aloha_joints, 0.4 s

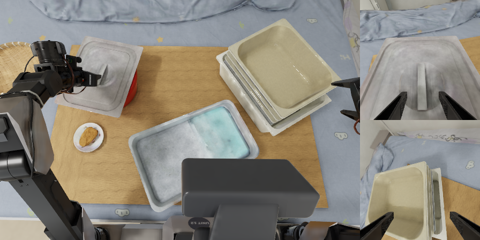R joints -13 84 -90 47 6 54, 369 -386 317, 50 -5 -86, -78 -46 -43, 80. L joints 11 113 -97 21 -15 18, 524 370 184, 57 -13 -81, -24 -97 -1, 43. Camera 178 52 763, 29 0 -96, -1 -100 0
[0.188, 1.975, -1.691, 0.358, -0.266, 0.321, 0.46, -0.223, 1.464, -1.576, 0.822, 0.104, 0.951, 0.84]

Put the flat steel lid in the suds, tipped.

[0.155, 2.106, -1.757, 0.298, -0.239, 0.292, 0.36, -0.223, 1.464, -1.576, 0.822, 0.104, 0.951, 0.85]
